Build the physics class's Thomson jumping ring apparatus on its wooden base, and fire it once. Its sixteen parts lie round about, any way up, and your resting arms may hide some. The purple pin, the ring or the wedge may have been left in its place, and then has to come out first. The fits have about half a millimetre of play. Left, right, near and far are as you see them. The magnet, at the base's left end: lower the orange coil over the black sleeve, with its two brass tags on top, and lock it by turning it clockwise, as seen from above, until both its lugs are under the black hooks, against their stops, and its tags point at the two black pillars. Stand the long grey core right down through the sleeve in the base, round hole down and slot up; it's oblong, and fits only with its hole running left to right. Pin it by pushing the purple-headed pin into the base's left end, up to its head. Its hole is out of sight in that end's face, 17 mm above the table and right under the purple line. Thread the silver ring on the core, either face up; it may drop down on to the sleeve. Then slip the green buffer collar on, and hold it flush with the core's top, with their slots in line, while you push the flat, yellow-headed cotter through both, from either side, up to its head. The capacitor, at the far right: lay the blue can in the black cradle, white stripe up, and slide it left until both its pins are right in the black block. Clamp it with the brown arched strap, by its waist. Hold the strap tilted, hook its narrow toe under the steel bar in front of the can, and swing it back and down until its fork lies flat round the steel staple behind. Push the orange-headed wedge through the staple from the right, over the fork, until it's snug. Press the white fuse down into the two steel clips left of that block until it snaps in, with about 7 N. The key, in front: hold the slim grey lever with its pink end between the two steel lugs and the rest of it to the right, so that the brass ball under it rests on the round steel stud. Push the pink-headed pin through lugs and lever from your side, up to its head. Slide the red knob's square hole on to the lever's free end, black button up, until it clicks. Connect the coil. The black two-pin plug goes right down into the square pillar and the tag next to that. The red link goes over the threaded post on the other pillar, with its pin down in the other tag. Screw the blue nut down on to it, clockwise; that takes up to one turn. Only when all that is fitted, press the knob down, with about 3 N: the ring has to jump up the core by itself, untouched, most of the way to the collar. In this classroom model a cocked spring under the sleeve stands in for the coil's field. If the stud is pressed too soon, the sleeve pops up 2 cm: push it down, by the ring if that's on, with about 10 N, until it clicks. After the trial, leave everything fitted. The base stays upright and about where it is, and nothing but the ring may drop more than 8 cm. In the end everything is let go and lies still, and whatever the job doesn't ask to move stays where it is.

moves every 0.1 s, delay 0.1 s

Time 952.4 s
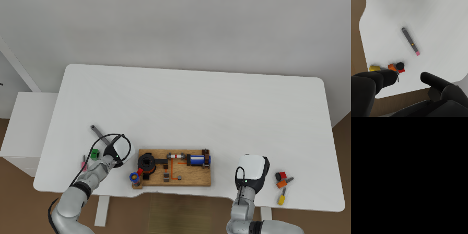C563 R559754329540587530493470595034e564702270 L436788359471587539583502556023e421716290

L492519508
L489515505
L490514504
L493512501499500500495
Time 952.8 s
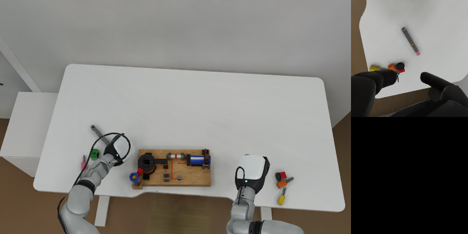C563 R559754329540587530493470595034e564702270 L435791362471587541583501556023e425720291

L494511497498500500495
L497510493
L499507495
L498505496
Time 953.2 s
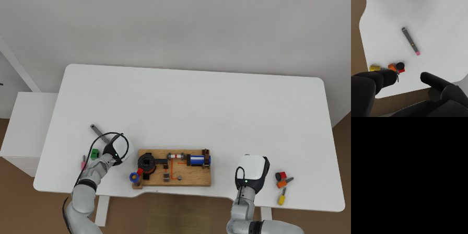C563 R559754329540587530493470595034e564702270 L434793362471587540583501556023e427722292

L498505496
L498505496499500501478
L498505496499500501478
L500504497499500500490
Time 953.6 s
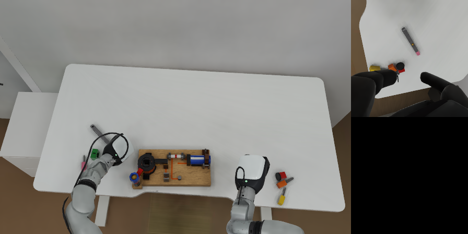C563 R559754329540587530493470595034e564702270 L434793362471587540583501556015e427722292

L499504497499500500490
L499504497499500501490
L499503497
L499503497
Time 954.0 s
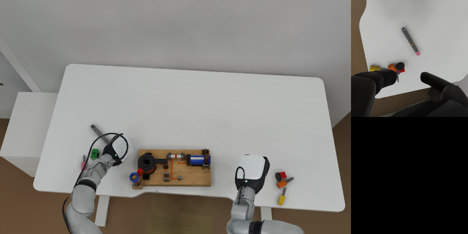C563 R559754329540587530493470595034e564702270 L434793362472587541583501556015e426722292

L500500497
L499497497
L500492497
L501487500
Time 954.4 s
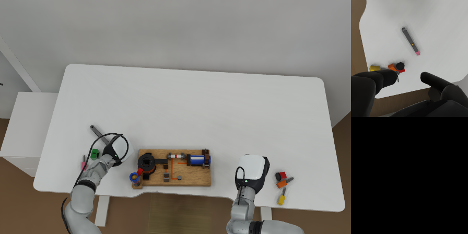C563 R559754329540587530493470595034e564702270 L433793361470587539582503557015e425720292

L503482502
L504478505
L504482506
L504488507
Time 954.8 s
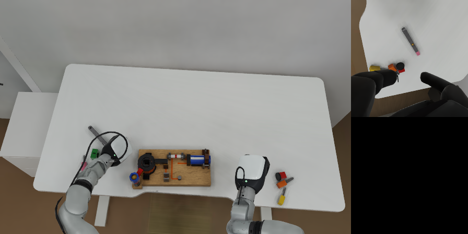C563 R559754329540587530493470595034e564702270 L432790359470588537582505556015e423717291

L504491508503500499490
L502491508503500499490
L502490508503500499490
L503490509503500499490
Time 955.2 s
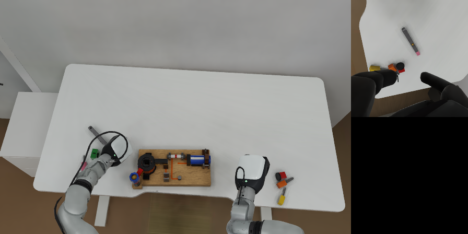C563 R559754329540587530493470595034e564702270 L433789359470588537583505556015e423717291

L503492507503500499490
L501494505
L501496503
L501498502
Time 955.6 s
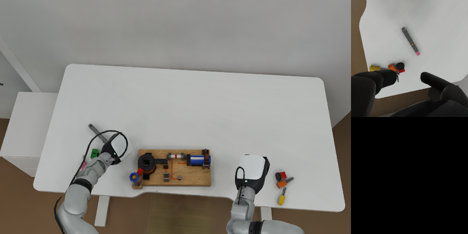C563 R559754329540587530493470595034e564702270 L433788361470587539582503557015e423716291

hold
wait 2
L505483498497497493490
L510467495494495486490
L517462491492493480490
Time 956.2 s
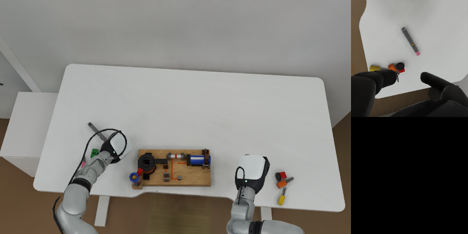C563 R559754329540587530493470595034e564702270 L433779361476590536580497560015e421713290

L523467488490493478490
L524469488490493478490
L524468489491493478490
L522467491491492478490
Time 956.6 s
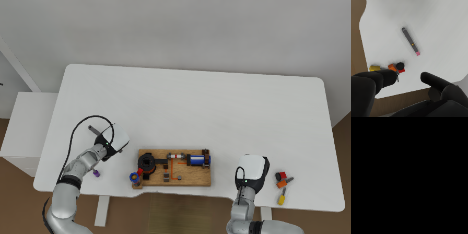C563 R559754329540587530493470595034e564702270 L438768358494597524571487569015e418707288

L522467491491492477490
L524467492492493477490
L522467492492492477490
L523467492492493477490
